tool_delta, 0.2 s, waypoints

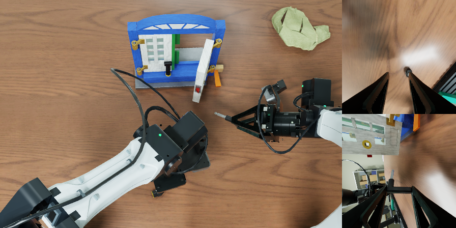R 166 817 276, -89 41 18, 42 91 1, 47. L -8 829 158, 6 100 2, 29 0 -96, 38. Camera 901, 0 94 34, 100 0 0

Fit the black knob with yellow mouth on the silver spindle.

R504501495501502476456 L503504501501488495501
